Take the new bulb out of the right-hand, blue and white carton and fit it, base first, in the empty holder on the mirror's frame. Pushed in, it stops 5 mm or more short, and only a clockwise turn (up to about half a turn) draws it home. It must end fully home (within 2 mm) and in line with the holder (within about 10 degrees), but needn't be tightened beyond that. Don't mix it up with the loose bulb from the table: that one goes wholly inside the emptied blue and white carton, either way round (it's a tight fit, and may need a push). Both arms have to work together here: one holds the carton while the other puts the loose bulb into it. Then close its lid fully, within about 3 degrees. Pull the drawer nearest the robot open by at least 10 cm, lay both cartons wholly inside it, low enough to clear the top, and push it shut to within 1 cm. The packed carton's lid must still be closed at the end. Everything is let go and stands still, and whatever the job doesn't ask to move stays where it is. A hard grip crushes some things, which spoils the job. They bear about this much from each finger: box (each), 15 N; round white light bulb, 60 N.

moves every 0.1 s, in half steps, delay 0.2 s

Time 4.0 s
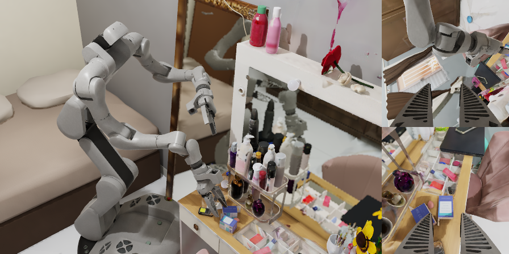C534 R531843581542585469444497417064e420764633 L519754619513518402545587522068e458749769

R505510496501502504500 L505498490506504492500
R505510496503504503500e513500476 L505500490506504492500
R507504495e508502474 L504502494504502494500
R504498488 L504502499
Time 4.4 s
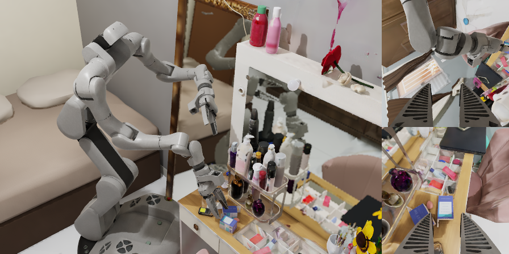C534 R532845581539587470443497418064e423764631 L519753617511520403550583523068e463748767

R503496497 L502504499
R504496501 L502504499
R504498501
R505498502
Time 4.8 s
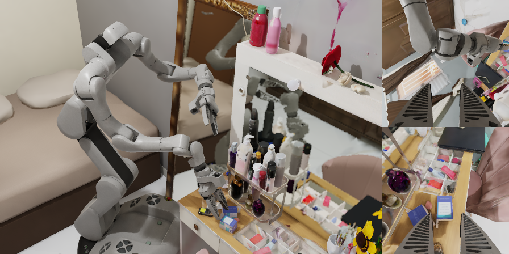C534 R532845580539587470443497418064e424764629 L519753616511521403552582524068e464747767

R503498501
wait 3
R513522495500498500500
R524538489498496501500
R521534486
R516526484
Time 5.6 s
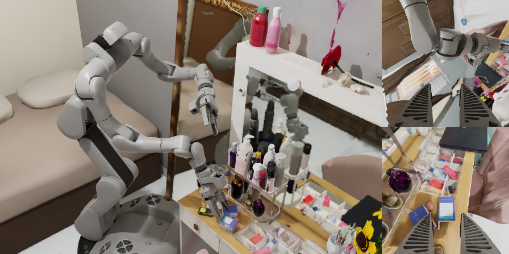C534 R534848580539587470443497418064e424764627 L519753616511522403552582524068e464747767

R514526486e512498474
R512524487e510498473
R507516485500500500500
R507512489
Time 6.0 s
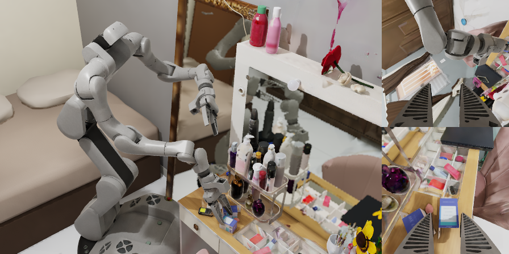C534 R537854579539587470444497417064e427763623 L519753616511522403552582524068e464747767

R507512495
R507510495
R506510494
R506510494
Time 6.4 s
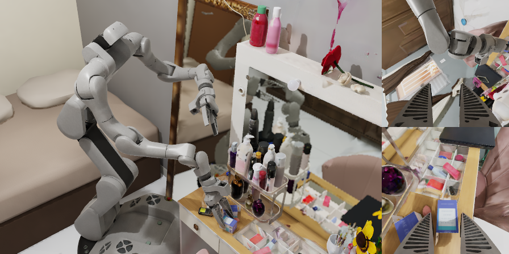C534 R539857577539587470444497417064e428763621 L519753616511522403552582524068e464747767

R504510494
R504508494
R502504495
R502500495
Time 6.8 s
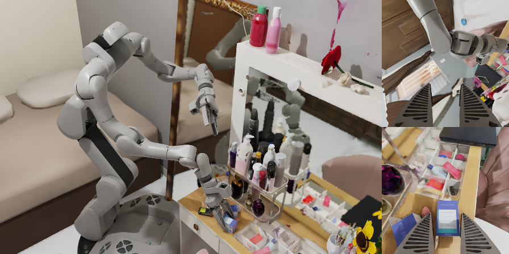C534 R540859577539587471444497417064e429762620 L519753616511522403552582524068e464747767

R501500496
hold
hold
hold
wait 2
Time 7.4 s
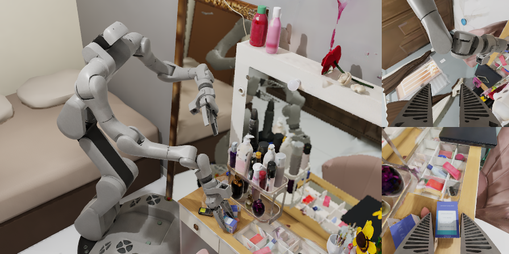C534 R540859576539587470444497417064e430762620 L519753616511522403552582524068e464747767

R500500500498500501495
R500500500500500500495
R501498502500500500495
R500500500500500500495
R500500500501500502495
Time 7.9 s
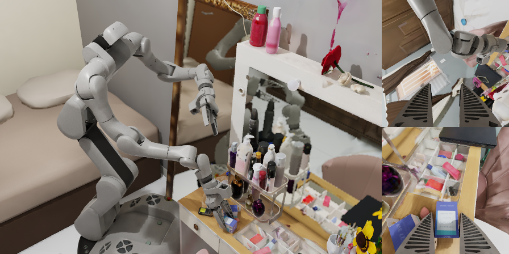C534 R540859576539587470444497417059e430762620 L519753616511522403552582524068e464747767

hold
hold
R496502501
hold
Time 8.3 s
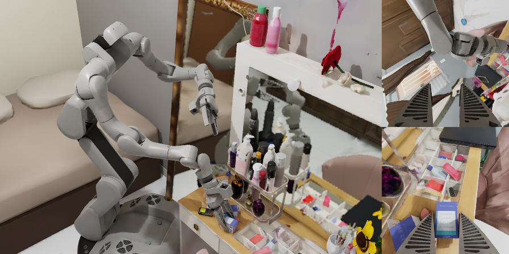C534 R540859576539587470444496417056e430761620 L519753616511522403552582524068e464747767

hold
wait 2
R500500500500500500495
R500500500500500500495
R500500500500500500495
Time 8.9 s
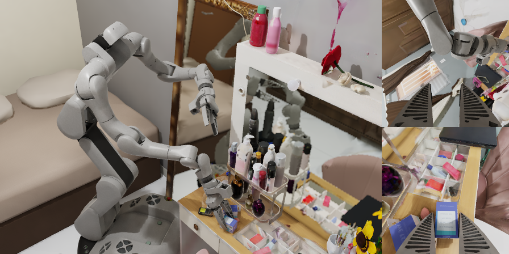C534 R540859576539587470444496417056e431761620 L519753616511522403552582524068e464747767

R500500500500500500508
hold
R500454500501500496500
R500406500502498493500
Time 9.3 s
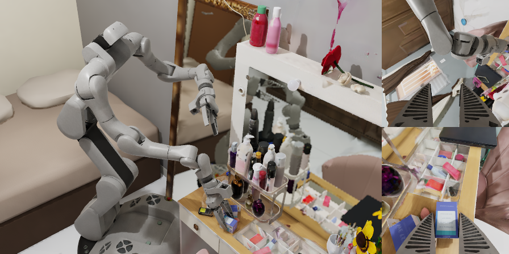C534 R540859576539587470444496417055e430762620 L519753616511522403552582524068e464747767

R493386505504496482500
R488386508506494470500
R472394510506492468500
R463396511504490469500
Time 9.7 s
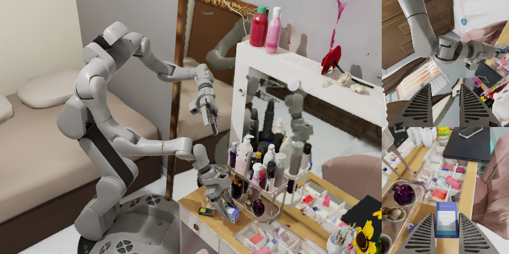C534 R541840576548583473446504416056e424765621 L519753616511522403552582524068e464747767

R458398515503486471500
R455400516501484474500e402522469
R454400520498482477500e414516460
R454400520497480480500
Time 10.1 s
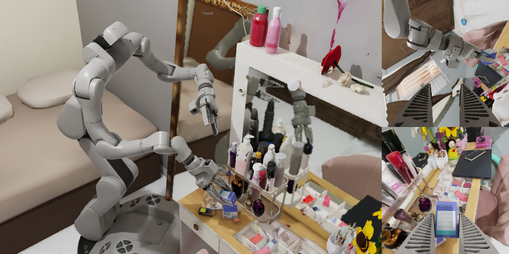C534 R535817579568571481455519413056e406771619 L519753616511522403552582524068e464747767

R457398530496476482500
R459400535495476485500
R461400541493474487500
R465400544493474487500e462490429
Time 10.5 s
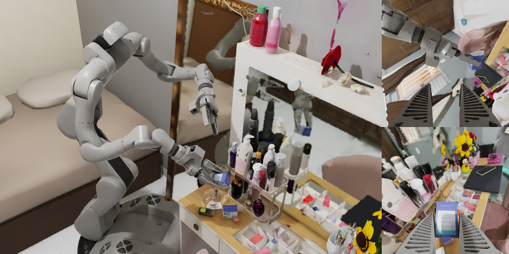C534 R527795584580560491472523407056e392773611 L519753616511522403552582524068e464747767

R467400545493474487500e466486421
R465400533489476487500
R468400541491476486500
R469400549493474487500
